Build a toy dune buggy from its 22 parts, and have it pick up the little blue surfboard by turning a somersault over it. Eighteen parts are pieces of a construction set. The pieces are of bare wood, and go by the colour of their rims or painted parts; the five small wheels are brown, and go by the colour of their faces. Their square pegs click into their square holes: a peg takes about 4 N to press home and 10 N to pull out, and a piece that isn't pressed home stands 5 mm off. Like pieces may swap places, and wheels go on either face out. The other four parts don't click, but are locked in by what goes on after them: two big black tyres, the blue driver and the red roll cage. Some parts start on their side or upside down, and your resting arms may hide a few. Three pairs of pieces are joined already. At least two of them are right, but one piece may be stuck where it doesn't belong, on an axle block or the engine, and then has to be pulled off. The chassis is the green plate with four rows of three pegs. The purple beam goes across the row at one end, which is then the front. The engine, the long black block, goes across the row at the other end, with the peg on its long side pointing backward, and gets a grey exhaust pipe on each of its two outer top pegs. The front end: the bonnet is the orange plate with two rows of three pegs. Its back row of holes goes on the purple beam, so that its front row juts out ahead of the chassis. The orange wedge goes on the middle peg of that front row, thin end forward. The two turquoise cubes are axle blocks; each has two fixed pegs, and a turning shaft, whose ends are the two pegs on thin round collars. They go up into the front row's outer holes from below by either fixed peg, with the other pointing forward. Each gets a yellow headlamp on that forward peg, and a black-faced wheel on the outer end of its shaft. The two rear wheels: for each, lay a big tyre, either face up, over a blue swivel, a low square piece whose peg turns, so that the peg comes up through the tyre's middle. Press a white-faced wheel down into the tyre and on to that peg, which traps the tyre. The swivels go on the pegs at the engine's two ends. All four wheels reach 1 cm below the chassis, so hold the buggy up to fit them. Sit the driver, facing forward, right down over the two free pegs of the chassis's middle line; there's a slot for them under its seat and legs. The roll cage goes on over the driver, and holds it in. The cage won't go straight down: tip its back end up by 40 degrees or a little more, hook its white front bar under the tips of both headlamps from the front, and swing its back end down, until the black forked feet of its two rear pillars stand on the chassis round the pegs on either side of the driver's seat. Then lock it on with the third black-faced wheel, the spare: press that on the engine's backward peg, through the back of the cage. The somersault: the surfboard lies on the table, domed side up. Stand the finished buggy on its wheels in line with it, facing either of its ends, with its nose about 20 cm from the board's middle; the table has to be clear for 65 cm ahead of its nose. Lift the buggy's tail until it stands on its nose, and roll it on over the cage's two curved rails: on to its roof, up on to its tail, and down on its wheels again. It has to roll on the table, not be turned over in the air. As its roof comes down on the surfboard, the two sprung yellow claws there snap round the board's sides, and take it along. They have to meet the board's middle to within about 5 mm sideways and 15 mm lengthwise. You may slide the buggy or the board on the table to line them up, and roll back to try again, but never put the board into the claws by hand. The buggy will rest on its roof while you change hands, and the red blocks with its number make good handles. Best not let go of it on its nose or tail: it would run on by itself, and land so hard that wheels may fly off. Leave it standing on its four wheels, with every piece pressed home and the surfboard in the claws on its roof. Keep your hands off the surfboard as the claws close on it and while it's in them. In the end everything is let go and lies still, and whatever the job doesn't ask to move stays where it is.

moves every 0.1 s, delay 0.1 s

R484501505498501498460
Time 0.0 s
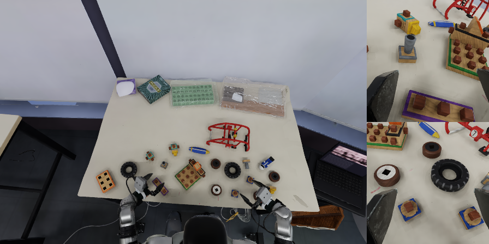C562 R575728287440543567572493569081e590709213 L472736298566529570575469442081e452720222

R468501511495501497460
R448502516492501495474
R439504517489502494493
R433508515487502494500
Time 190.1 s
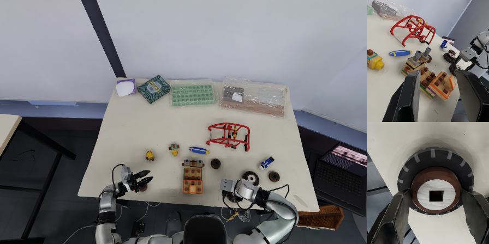C562 R566745282500600501533499594051e590677257 L468709297589507545542451424035e437695232

R499503497499500501490
R499503496499489501490
R499504495499485500490
R500504495498487500490
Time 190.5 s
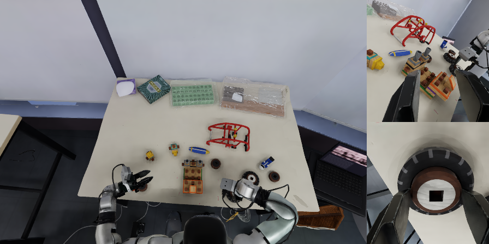C562 R566745282500600501531499595051e590677257 L468709297589507545542451424035e437695232

R500504495498492500490
R500504495498496500490
R500502498499499500490
R499500501501499500490
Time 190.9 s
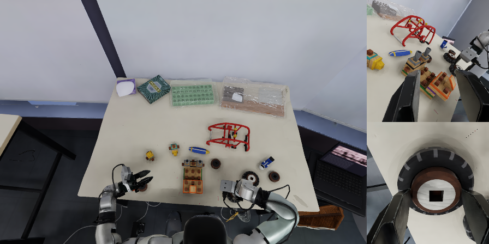C562 R566745282500600501525499597051e590676257 L468709297589507545542451424035e437695232

hold
hold
hold
hold
R500501500500500501521
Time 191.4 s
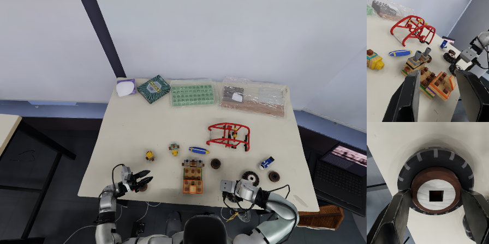C562 R566745282500600501524499597051e590676257 L468709297589507545542451424035e437695232

R500501501500500501521
R500500500499500501515
hold
hold
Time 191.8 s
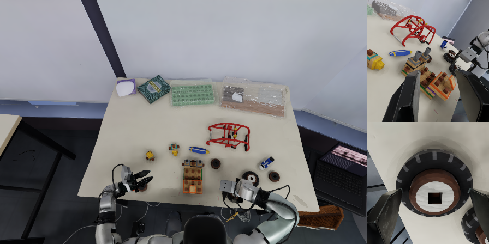C562 R566746283499600502524498597070e590677257 L468709297589507545542451424035e437695232

hold
hold
R500481500500500502500
R499463500501499504500
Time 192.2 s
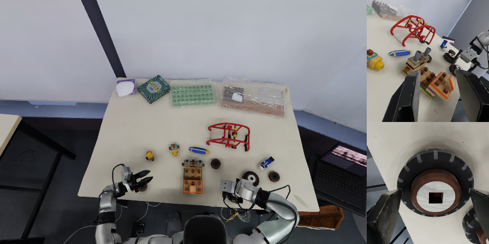C562 R566745282499600501524499597070e590676257 L468709297589507545542451424035e437695232

R474462503503496515500
R448473504503492525500
R427482506503489533500
R421485508504489534500
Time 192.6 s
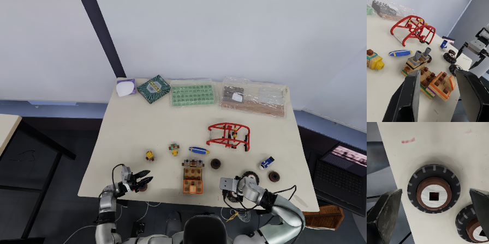C562 R554734284476597503517501598070e591673255 L468709297589507545542451424035e437695232

R418486511504490534500
R418485511504491534500e487528520
R431486511504493530500e488530517
R443486512505495526500
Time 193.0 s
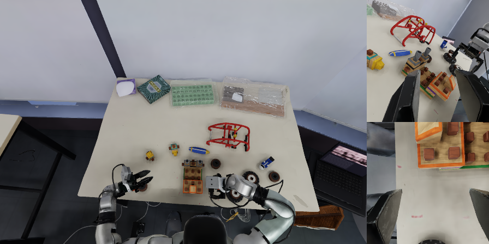C562 R527733286442581500505504600070e588680260 L468709297589507545542451424035e437695232

R462493512506497518500
R474502508505498512500
R487502506503500506500
R493499504503500503500
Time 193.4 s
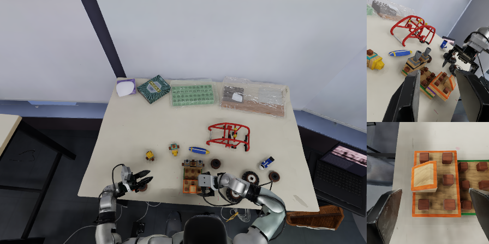C562 R518733289430571502503500600070e585687263 L468709297589507545542451424035e437695232

R497497503
R497496502
R497496501
R497496501
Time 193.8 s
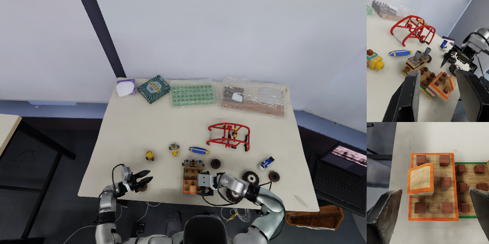C562 R518733289430571503503499600070e585687263 L468709297589507545542451424035e437695232

R497497501
R497497501
R498497500
R499498500
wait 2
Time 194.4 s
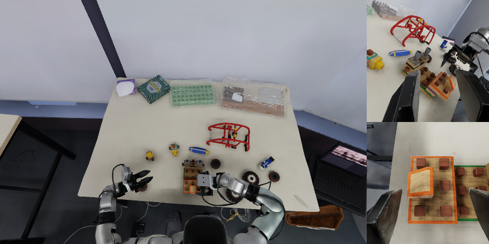C562 R517733289429570503503498600070e585688264 L468709297589507545542451424035e437695232

hold
R498507499500500500510
R495515499499500500510
R493520498499500500506
R495520499
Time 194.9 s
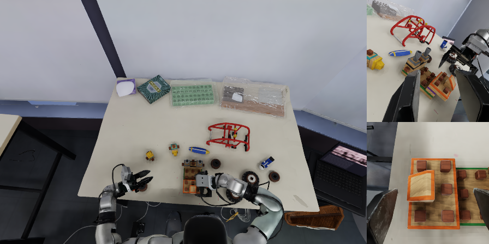C562 R515736289428570502502499600080e584690264 L468709297589507545542451424035e437695232

R497517500
R499512500
R499510500
R498510499
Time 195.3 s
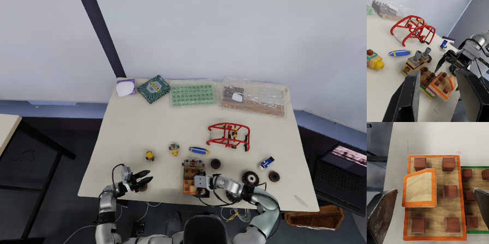C562 R514739289428570503503499600080e582692265 L468709297589507545542451424035e437695232

R497511498
R498512499
R499511499
R499509499
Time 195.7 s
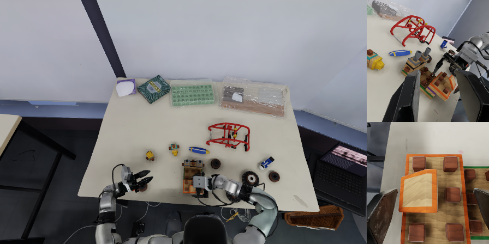C562 R513742289428570503503499600080e581694265 L468709297589507545542451424035e437695232

R500507498
R500505498
R501504498
R501504498
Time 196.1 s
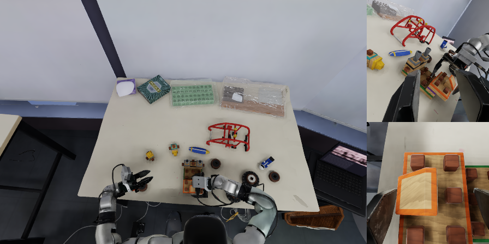C562 R512743289429570503503498600080e580695265 L468709297589507545542451424035e437695232

R501503498
R501503498
R501503498
R500502499
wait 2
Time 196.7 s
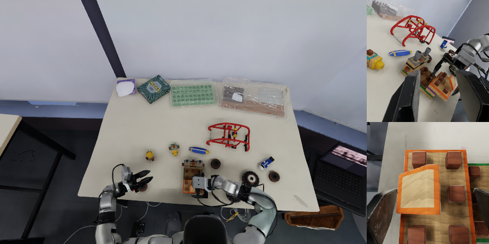C562 R512744289429570503503499600080e580695265 L468709297589507545542451424035e437695232

hold
hold
R500500500500501501469 L505507508499493504522
R500500500500501501469 L510513516498486508522
R500485500500501500482 L517518525497479513512
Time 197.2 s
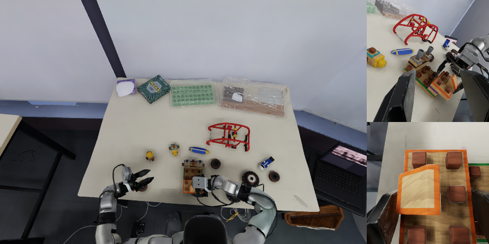C562 R512744289429570503503499600066e581694265 L469711298587511549547451427050e437695232

R501470500500501500488 L521519530497475515500
R515464504500506498488 L523521531497473516500
R527465508500510498488 L523523530496473516500
R535480509500511496490 L523526529495473517500
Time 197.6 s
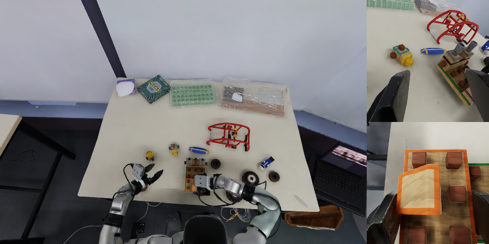C562 R519736290433574507510499600063e584689263 L476718310561529574578463450057e439700233

R532488508500508497490 L522529528493472517500
R522492506500505499490 L522533526492472518500
R518494507500504500490 L521535524492472519500
R508494505 L520535524492473520500
